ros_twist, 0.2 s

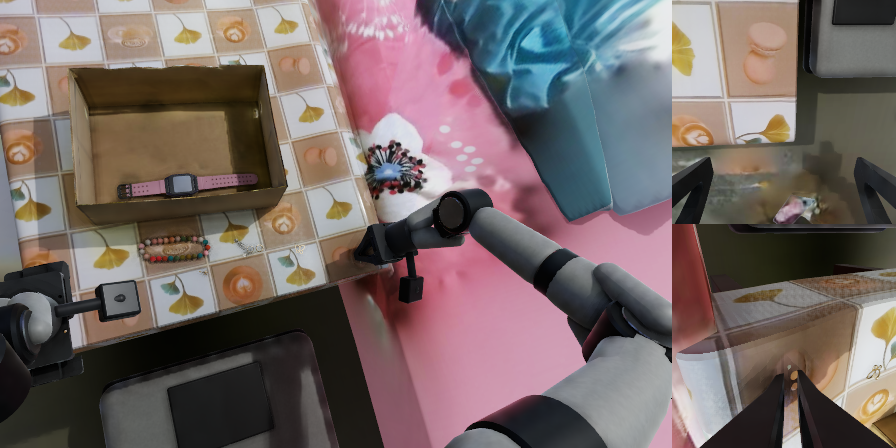R 305 -298 24, -1 43 -90, 0 90 43, 8. L 288 176 131, -5 -1 -100, -100 -1 5, 90. Camera 213 5 798, 19 -32 -93, -26 -93 27

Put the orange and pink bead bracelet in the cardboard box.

right_twist: {linear: {x: -0.011, y: 0.017, z: -0.011}, angular: {x: 0.06, y: 0.02, z: 0.01}}
right_gripper: {position: 0.003}
left_twist: {linear: {x: 0.000, y: 0.000, z: 0.000}, angular: {x: 0.00, y: 0.00, z: 0.00}}
left_gripper: {position: 0.089}
